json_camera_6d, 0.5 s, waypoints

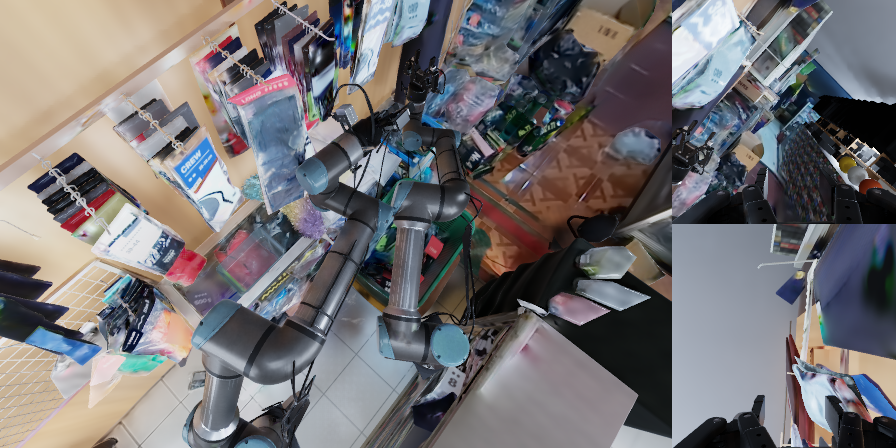R 303 -572 1151, -4 -50 -86, -69 -61 39, 59. L 167 -289 843, 74 -61 29, 52 23 -82, 50. Camera 1252, 0 -35 -94
{"right": {"position": [0.303, -0.572, 1.151], "rotation": [0.722, -0.610, 0.325, -0.691, -0.611, 0.387], "gripper": 0.059}, "left": {"position": [0.167, -0.289, 0.843], "rotation": [-0.435, -0.756, -0.489, 0.519, 0.233, -0.822], "gripper": 0.050}}

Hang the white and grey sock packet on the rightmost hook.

{"right": {"position": [0.323, -0.561, 1.128], "rotation": [0.723, -0.613, 0.319, -0.690, -0.611, 0.389], "gripper": 0.088}, "left": {"position": [0.167, -0.289, 0.842], "rotation": [-0.435, -0.756, -0.489, 0.519, 0.233, -0.822], "gripper": 0.050}}
